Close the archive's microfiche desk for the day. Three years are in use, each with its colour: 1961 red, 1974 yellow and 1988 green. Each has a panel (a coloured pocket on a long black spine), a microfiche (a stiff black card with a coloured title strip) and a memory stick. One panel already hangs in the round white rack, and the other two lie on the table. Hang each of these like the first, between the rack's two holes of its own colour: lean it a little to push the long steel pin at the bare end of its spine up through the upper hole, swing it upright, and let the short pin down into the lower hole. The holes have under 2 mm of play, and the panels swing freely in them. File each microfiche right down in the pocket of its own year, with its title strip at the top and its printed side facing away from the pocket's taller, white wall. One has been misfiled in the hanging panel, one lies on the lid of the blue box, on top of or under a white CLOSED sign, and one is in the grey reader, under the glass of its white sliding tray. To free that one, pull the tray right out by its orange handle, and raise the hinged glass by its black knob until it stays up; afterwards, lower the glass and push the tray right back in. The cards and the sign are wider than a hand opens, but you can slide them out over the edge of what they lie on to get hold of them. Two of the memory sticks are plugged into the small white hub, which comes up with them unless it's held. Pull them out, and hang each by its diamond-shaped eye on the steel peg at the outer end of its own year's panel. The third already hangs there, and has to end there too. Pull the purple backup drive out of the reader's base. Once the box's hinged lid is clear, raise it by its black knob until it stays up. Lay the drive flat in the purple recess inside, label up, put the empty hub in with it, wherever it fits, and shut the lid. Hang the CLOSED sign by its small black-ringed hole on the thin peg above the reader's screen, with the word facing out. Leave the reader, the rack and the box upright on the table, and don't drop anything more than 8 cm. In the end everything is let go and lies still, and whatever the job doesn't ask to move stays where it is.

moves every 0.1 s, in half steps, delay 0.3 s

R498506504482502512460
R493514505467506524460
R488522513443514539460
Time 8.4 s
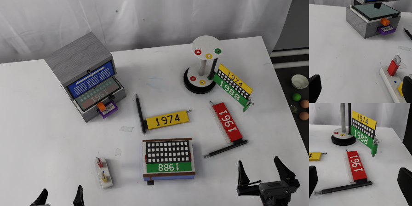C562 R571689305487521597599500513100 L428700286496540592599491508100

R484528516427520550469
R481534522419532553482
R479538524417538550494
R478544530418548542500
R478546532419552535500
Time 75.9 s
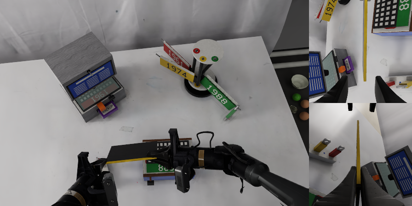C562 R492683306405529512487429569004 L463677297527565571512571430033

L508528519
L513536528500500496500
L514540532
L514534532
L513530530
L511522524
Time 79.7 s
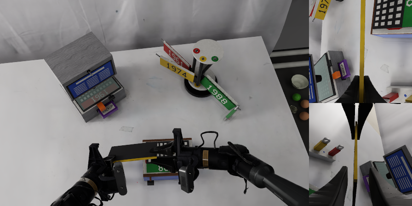C562 R496681306405529513488428569026 L466688306526566570513570430004

R555522575509540491500
R556534602514552488500
R564538621514562484500 L496486498500492484497
R571538626513564479500 L493472495499484472497
R582544621505564476508 L489452491500472450497
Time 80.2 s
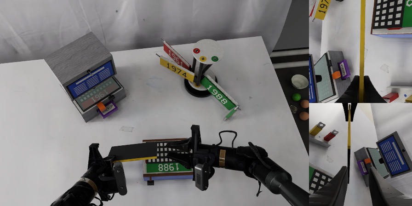C562 R507680312408530525494426567026 L466688306526566570513570430004

R589546616501564474508 L487440488498462433497
R595546610495562473500 L483432488497458421497
R600544605491562473500 L482430486498458417497
R605544597485560476500 L482430484498462415497
R610544590479560477500 L480428481498464415497
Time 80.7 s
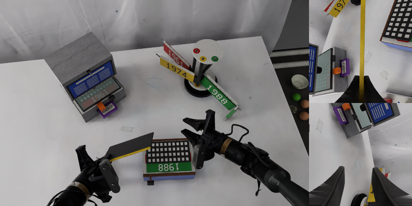C562 R521687334431538562509420560033 L464680305531558575542562434004

R604542575472554482500 L482430482498470419497
R595538562469550488500 L482432482499472423497
R602546557456552497500 L486448486501480440497
R614554558443556505500 L489460491501486456497
R607558551435548522500 L494476497503492474497
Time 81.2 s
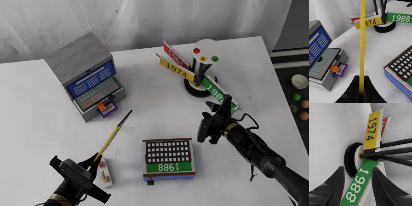C562 R540695352466554577522425562033 L460665301537540584583525451004

R591556543433538540500 L498490500502496486497
R566548538440524563500 L500494502503498494497
R552538539450514577500 L500494502
R531536528466502579500 L500494504
R516536520476496578500 L500496504
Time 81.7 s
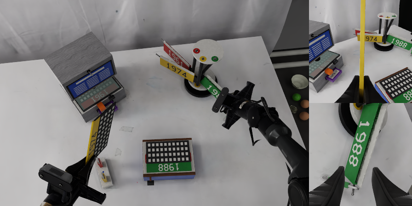C562 R561704363483578560552455573033 L458659299539531587591504458004

R503528510486492563500 L500496502
R495518505494492552500
R494504501498494530500
R494498499500494516500
R494496499501496508500
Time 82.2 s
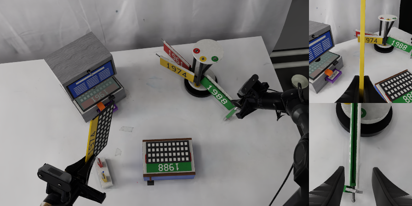C562 R569712369449573545567500574033 L458659299539529587591503459004

R496496500501496506500
R496498500499496506500
R496500500499496506500
hold
hold
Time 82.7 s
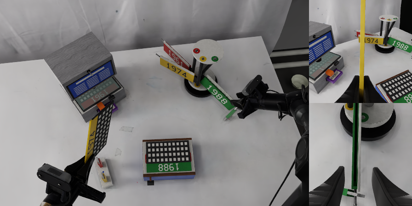C562 R569712369442568545565506575033 L458659299538529588591503459004

hold
hold
hold
hold
R491512505
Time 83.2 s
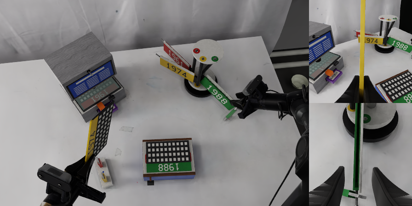C562 R568712369440567544564507576033 L458659299538529588591503459004

R482524512
R474532517
R471534523498502498500
R473530523
R477526523
R481522520
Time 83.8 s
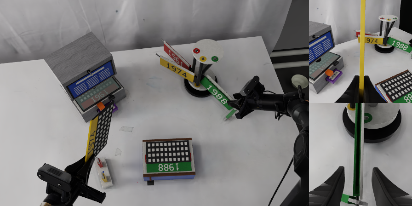C562 R566716370439567543564509576033 L458659299538529588591503459004

R484520516
R491512511
R495506507
R497502506
R500502504
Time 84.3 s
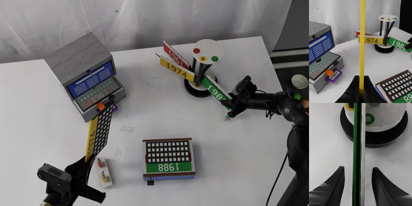C562 R562720374440567543564510576033 L458659299538529588591503459004

R498502504502500496467
R498502502502500498467
R498502502500500498481
R500502500500500500489
R500502500500502500489
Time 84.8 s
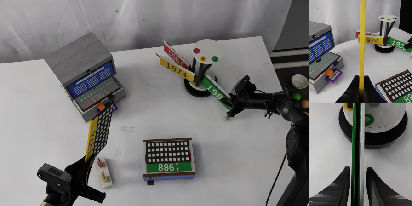C562 R561721374440567543564508576015 L458659299538529588591503459004

R500502500500500500489
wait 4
R507496495497500496490
R513490492495500491490
R519484490494500487490
R524480489494500485490
R525476491494500483490
R526476489494500483490
R526476489494500483490
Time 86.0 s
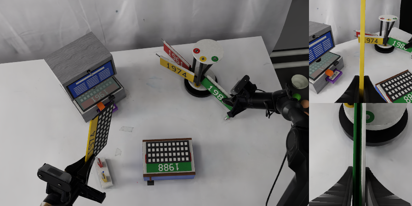C562 R563720373443571542565508576011 L458659299538529588591503459004

R524476489494502485490
R520474486494504485490
R518474484492506485490
R518474484492506485490
R518476486494506485490
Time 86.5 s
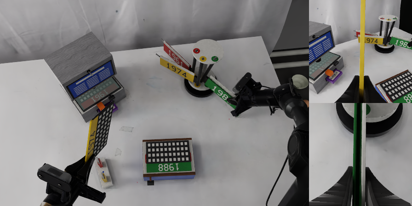C562 R566717372450578539566505575012 L458659299538529588591503459004

R513480490495504489490
R511486495499502494490
R508488497
R506490499
R506490499
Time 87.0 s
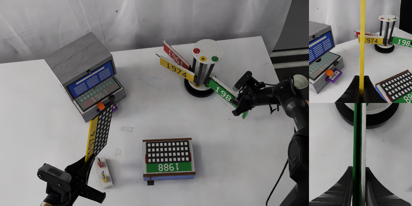C562 R568714369458583536569504572012 L458659299538529588591503459004

R506490499
R504490498
R502492498
R502492500
R502494500
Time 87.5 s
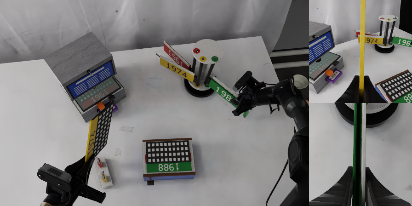C562 R568714369459584536569503572012 L458659299538529588591503459004

R500494500
R500496500
hold
hold
hold
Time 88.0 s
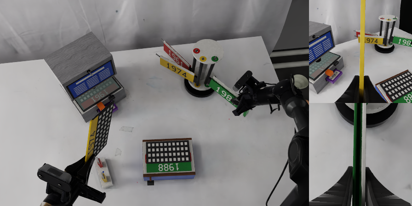C562 R568713369459584536569503572011 L458659299538529588591503459004

hold
hold
hold
hold
hold
